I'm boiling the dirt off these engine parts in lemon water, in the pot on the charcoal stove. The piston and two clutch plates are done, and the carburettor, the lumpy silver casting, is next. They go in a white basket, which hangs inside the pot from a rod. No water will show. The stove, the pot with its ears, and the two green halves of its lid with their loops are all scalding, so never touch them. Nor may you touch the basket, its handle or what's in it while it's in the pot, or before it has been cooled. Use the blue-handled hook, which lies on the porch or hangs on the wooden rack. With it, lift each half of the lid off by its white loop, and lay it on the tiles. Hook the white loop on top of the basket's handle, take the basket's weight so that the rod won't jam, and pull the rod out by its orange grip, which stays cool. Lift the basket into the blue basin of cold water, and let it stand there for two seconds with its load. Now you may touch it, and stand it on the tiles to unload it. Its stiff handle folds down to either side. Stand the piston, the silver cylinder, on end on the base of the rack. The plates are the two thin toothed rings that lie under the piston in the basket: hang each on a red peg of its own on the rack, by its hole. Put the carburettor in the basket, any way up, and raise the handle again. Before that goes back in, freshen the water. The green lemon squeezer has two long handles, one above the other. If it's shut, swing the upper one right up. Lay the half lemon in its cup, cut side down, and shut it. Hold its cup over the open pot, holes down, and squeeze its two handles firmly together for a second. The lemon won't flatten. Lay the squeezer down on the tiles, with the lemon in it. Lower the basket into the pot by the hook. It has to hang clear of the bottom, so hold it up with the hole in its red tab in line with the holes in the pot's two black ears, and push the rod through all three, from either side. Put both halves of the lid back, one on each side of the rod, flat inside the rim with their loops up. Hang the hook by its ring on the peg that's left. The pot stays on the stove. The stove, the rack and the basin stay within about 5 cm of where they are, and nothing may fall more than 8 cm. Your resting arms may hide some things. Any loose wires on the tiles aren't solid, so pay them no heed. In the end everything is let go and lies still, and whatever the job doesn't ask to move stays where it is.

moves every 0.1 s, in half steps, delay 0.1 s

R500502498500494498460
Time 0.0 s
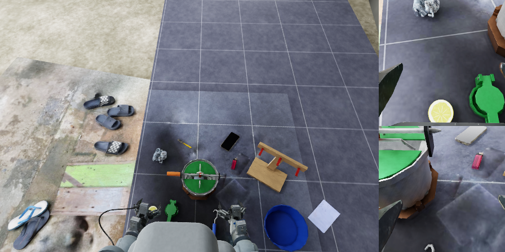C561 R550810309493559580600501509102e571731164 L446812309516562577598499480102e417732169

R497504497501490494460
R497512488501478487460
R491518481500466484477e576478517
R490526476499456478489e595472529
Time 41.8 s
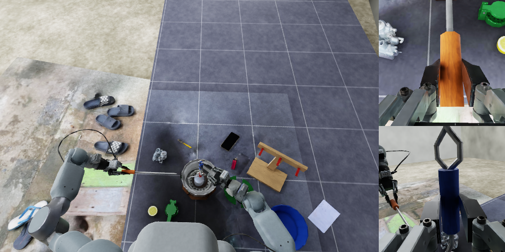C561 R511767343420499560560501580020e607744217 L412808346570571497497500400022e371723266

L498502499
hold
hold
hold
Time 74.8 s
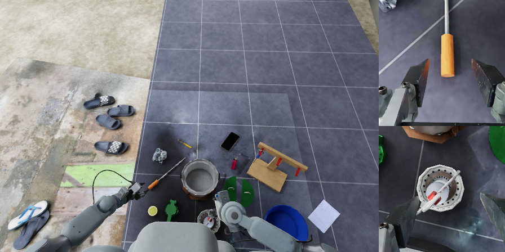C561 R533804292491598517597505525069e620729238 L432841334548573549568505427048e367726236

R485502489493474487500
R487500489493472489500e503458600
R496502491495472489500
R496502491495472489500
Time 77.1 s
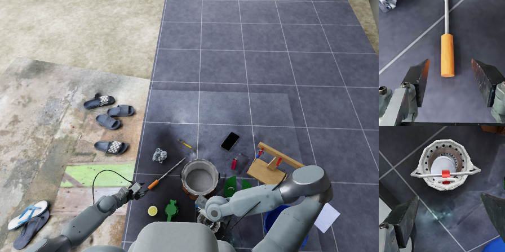C561 R526808284500600501557499582069e605689297 L432841334548573549568505427048e367726236

R508580498
R508572498
R503548497e467506524
R503530497e462486530
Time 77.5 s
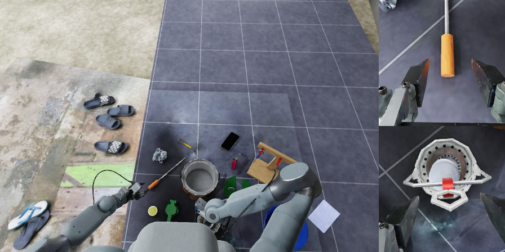C561 R527822284500600501557499582069e599693302 L432841334548573549568505427048e367726236

R505512503500500498460
R507506502500500498460
R502500501500500500460
R500500500500500500460
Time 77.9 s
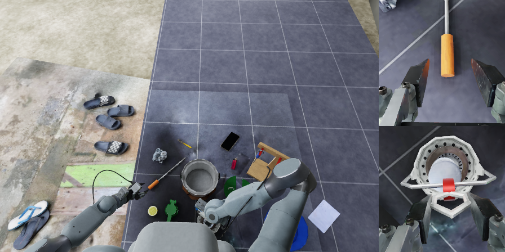C561 R527825284500600500557499582041e595692305 L432841334548573549568505427048e367726236

R500500500500500500460
R500500502500500500460
R500500502500500500460
R503500497503500505490
R509502494506500509490
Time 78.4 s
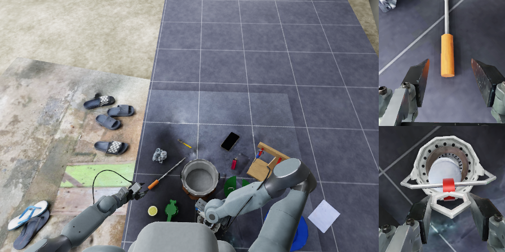C561 R527825284500600501557500582040e596692304 L432841334548573549568505427048e367726236

R520504487513502520490e546486468
R526506479519502528490e569486444
R542510469522502530490
R543512467522502530490
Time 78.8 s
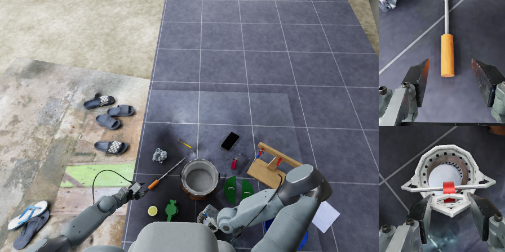C561 R529826282482598513557499582041e606690296 L432841334548573549568505427048e367726236

R543518467520502530490
R542522469520502530490
R542526469520502530490
R542530471520502530490e540532427
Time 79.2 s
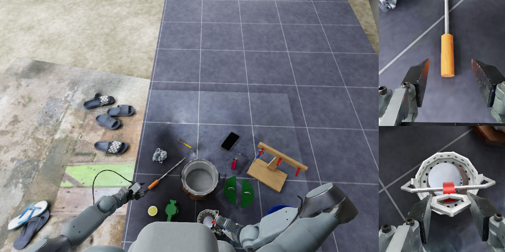C561 R534828279459587529557499582041e619692280 L432841334548573549568505427048e367726236

R541534472520502530490e528546438
R541538474520502530490
R539546474519500528490
R541554474518500524490
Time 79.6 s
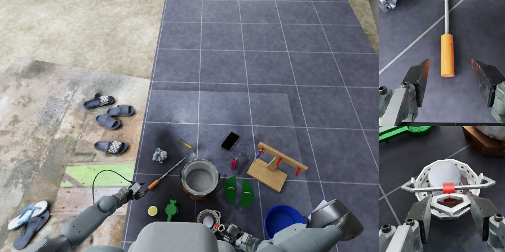C561 R539832275440568542558500582041e624701269 L432841334548573549568505427048e367726236

R540564476512500514490e492578459
R538572479508500506490e496566450
R530564487
R524564488
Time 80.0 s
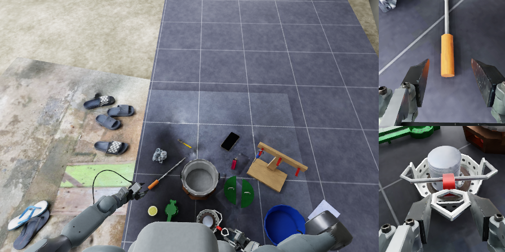C561 R544842271433557547558500582041e623714262 L432841334548573549568505427048e367726236

R517546494
R513532495
R510518498500500498524
R508510498500500498524
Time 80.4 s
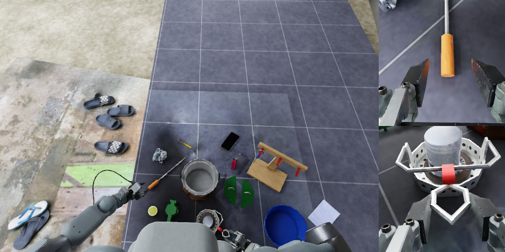C561 R546849270432556548557500582041e623720254 L432841334548573549568505427048e367726236

R508504498500502498522
R504502501500502498508
hold
hold
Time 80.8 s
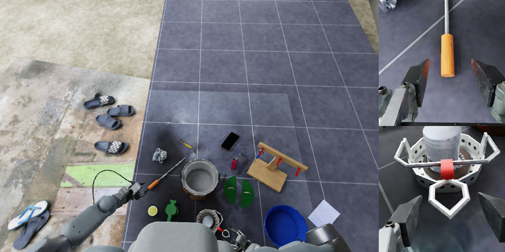C561 R547850269433557548558500582063e623720253 L432841334548573549568505427048e367726236

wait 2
R505490497
R512478491
R525456484
R532442478
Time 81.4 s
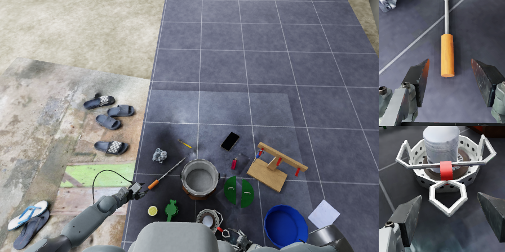C561 R549847269433557548558499581063e625717251 L432841334548573549568505427048e367726236

R528450479e530446454
R515464484e521462458
R505482497
R500494498
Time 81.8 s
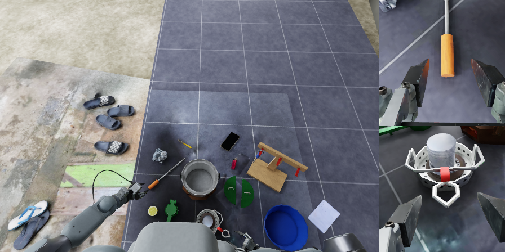C561 R554839265434558548558499581063e630708245 L432841334548573549568505427048e367726236

hold
hold
hold
R491500504498498499524
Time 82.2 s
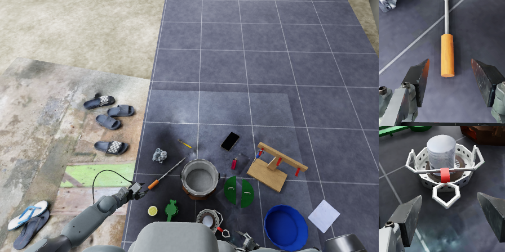C561 R554838265434557548558499581064e630707245 L432841334548573549568505427048e367726236

R482500510497496497524
R458496533496492491518
R441494545493488487505
R426484559493488489500
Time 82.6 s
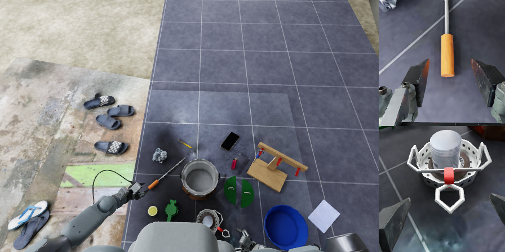C561 R550840267435564542554499584087e630706245 L432841334548573549568505427048e367726236

R427484557493488487500e501492506
R444486542496492491500e500498502
R462486532497496497500
R483496508
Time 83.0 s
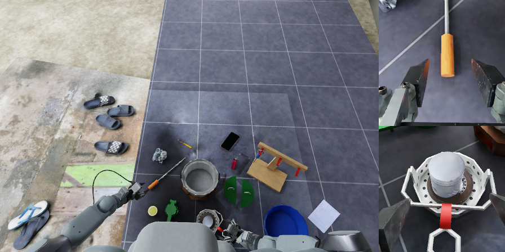C561 R538838276438571534548499588087e630704247 L432841334548573549568505427048e367726236

R492496510
hold
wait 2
R493506506
R488514509
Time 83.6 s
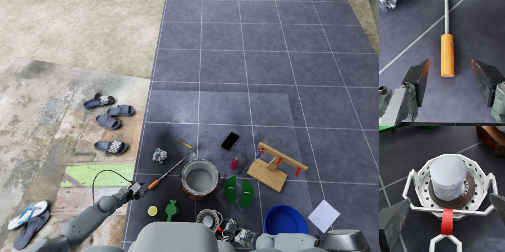C561 R537838277438571533547500588087e630705248 L432841334548573549568505427048e367726236

R473530517
R462544523
R456550523
R460550522
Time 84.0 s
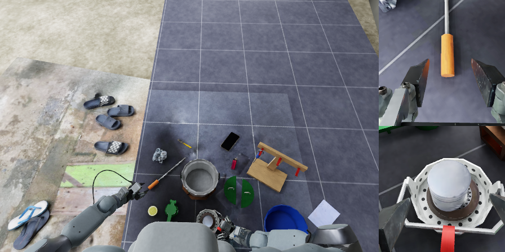C561 R530844281438571533547500588087e627712253 L432841334548573549568505427048e367726236

R469542518
R475536516
R486526510
R493516506e493516496
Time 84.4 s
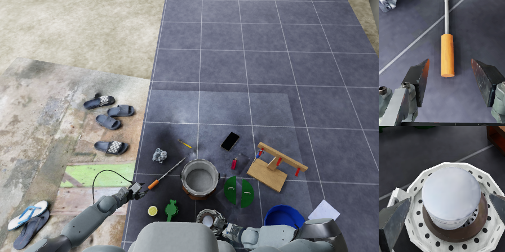C561 R523851284438571533547500588087e622720258 L432841334548573549568505427048e367726236

R500508502502500500460e498508492
R502504500502500500460
R501502498500500500460
R499502496500500500460
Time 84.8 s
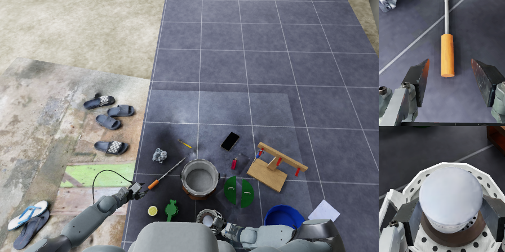C561 R523852285438571534547499588059e621722258 L432841334548573549568505427048e367726236

R499502496500500500460
R499502496498500500460
R501502496498498500460
R501492496
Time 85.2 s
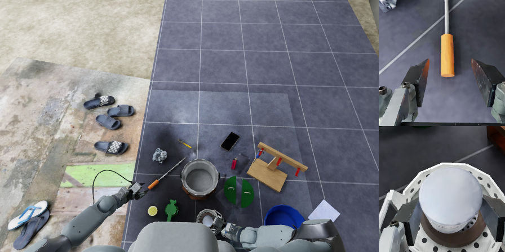C561 R523852285438570534547500588058e621721258 L432841334548573549568505427048e367726236

R501482498
R500456498
R496434499
R494424499
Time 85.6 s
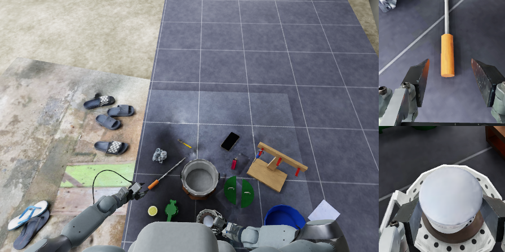C561 R524848285438571533547499588058e623718256 L432841334548573549568505427048e367726236

R491424498
R491442498
R492460500e513480476
R494480499e506492484
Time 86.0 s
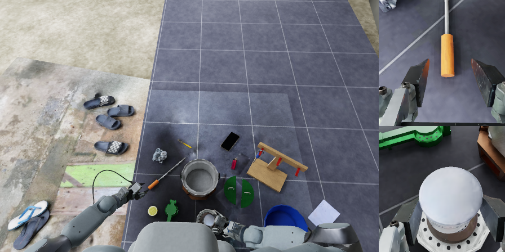C561 R524836285438571533547500588058e627710253 L432841334548573549568505427048e367726236

R496490501
R498496499
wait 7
R506498509500508500490
R515498521500514500490
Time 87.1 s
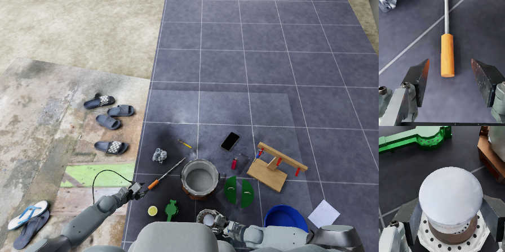C561 R523834285438571534547500588058e628709251 L432841334548573549568505427048e367726236

R532494548500528500490
R548492573502542500490
R562490594502552500490
R568490603500554500490
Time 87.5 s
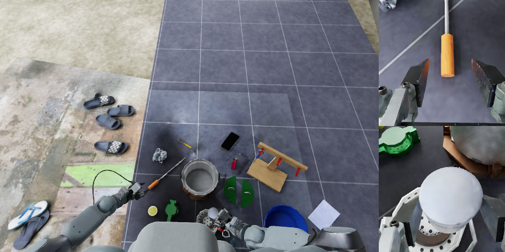C561 R531833296448571547567500574058e629708250 L432841334548573549568505427048e367726236

R578492611502552500490
R586496609502550501490e499510486
R598504602502546500490e500510484
R608508598502546500490
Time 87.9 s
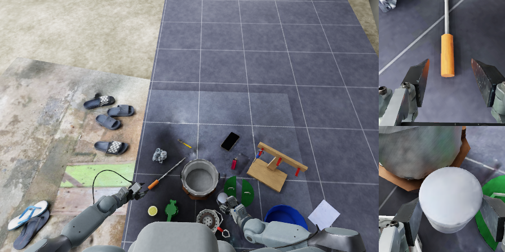C561 R547832317468571563589500545058e629709248 L432841334548573549568505427048e367726236

R621512586501546498490
R625514575501546498490
R631518559501546498490
R635518550502546500490
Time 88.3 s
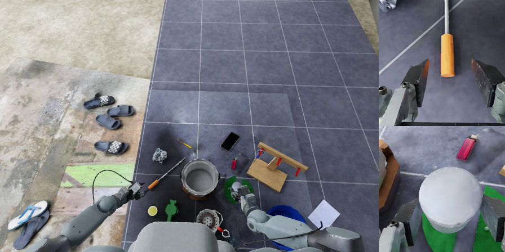C561 R571834333491571570599500513058e628710247 L432841334548573549568505427048e367726236

R641520540500546500490
R644520535500546498490e496518484
R645520531501546498490e494524485
R646522525501548498490
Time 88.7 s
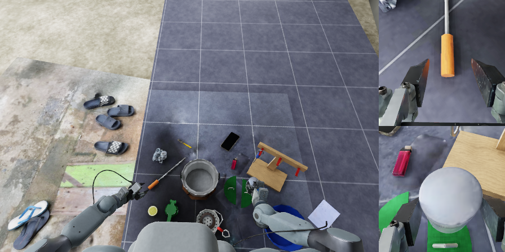C561 R598838340513571569598501481058e628712246 L432841334548573549568505427048e367726236

R644524525500546498490
R637522529500542498490
R612526529501532498490
R592528531501524498490
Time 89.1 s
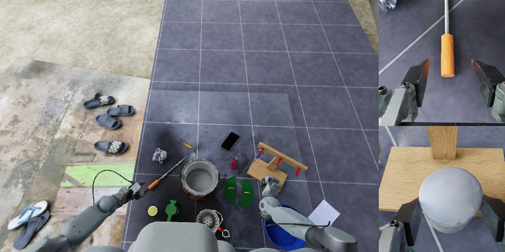C561 R624844345533571562588500452058e626717247 L432841334548573549568505427048e367726236

R555530524500514498490e480536509
R536524520501506498490e482532504
R516518508
R510512498
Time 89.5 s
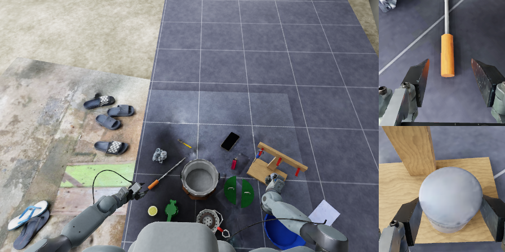C561 R633849349539571559584500445058e622723249 L432841334548573549568505427048e367726236

R508506498
R503506497
R503504497498500500527
R503504495498500500527
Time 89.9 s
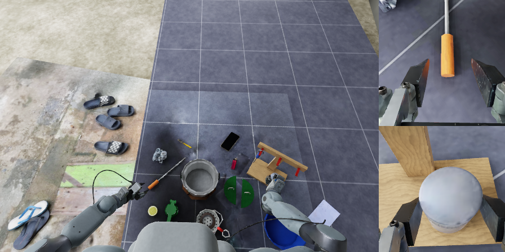C561 R634849350539570560584500445059e622724250 L432841334548573549568505427048e367726236

R503504497498502500525
R503502497500502500509
R503502497
R501504498
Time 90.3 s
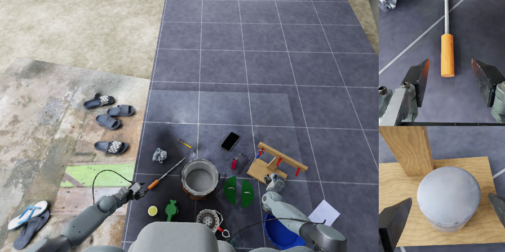C561 R634849349539570559583500445084e622724249 L432841334548573549568505427048e367726236

R501504498
hold
R498494492
R495484489
R486458475
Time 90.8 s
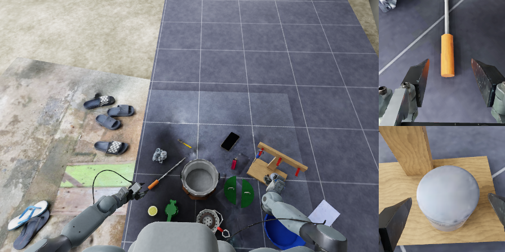C561 R634849349539570559583500444084e623722249 L432841334548573549568505427048e367726236

R475440465
R468432460
R460432462
R471450472
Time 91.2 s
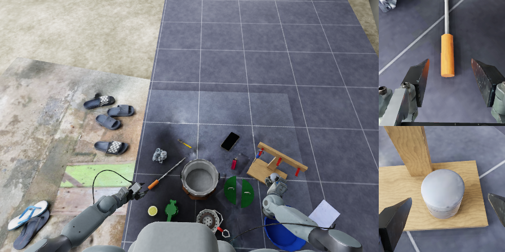C561 R631837342540570559583500444084e628714244 L432841334548573549568505427048e367726236

R477470483
R489488490
R497496495
hold
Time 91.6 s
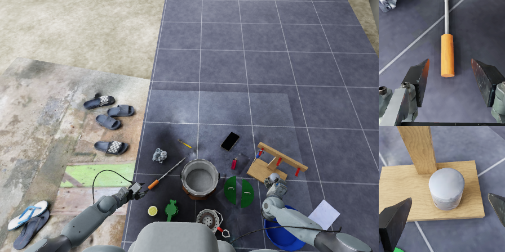C561 R627831339539570559583500445084e630709241 L432841334548573549568505427048e367726236

hold
hold
R488500495497498495460
R475498492496496491460
R434500481493488489460
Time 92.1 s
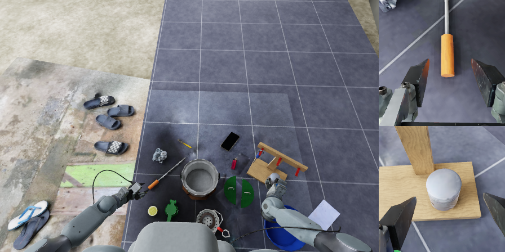C561 R627830338541570559583497445066e630709242 L432841334548573549568505427048e367726236

R409500470488484486474
R381508457481476488486
R367508450477472491494
R365512442475468498500
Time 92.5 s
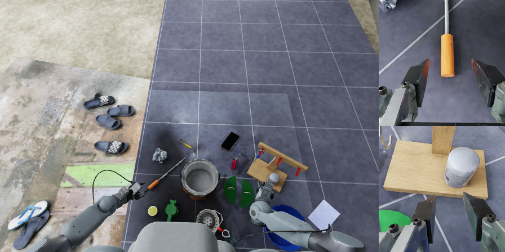C561 R610831331541571557589483457032e628713243 L432841334548573549568505427048e367726236

R362516440474466502500e491522498
R372516438472466503500e491524496
R370518437470468505500
R374516438471468507500
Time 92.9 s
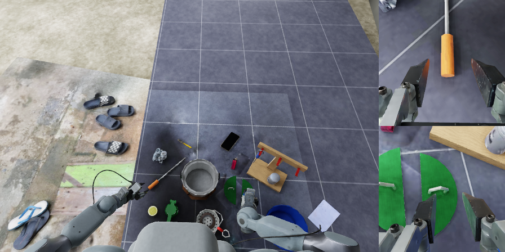C561 R585834318529582550596477483031e626717244 L432841334548573549568505427048e367726236

R372518436469466507500
R374518436469466507500
R374516440471466507500
R376516437470466505500e463552525
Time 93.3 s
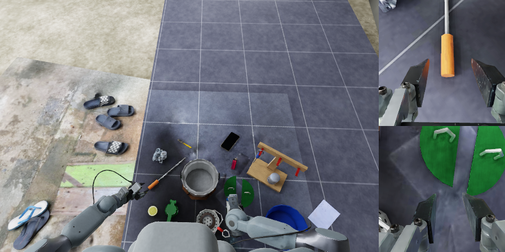C561 R560838304515592535597480510031e622723248 L432841334548573549568505427048e367726236

R376516437468466506500e455556534
R374518440469468507500
R381518442470466505500
R397518447474470504500
